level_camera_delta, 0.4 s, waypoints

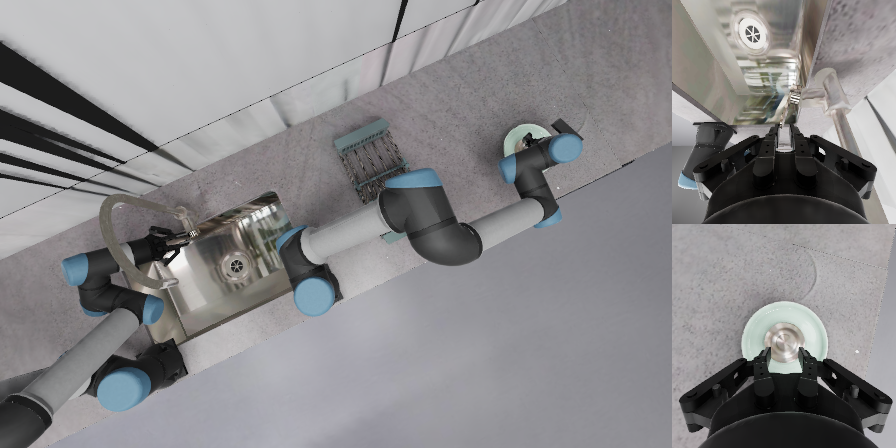R 674 1109 355, 27 92 28, 71 0 -70, 44. L -494 1053 45, 64 71 31, -43 0 90, 17. Camera 1422, -1 100 9, 100 1 0

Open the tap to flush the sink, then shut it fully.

R500500500500500500500 L497497505501500500499
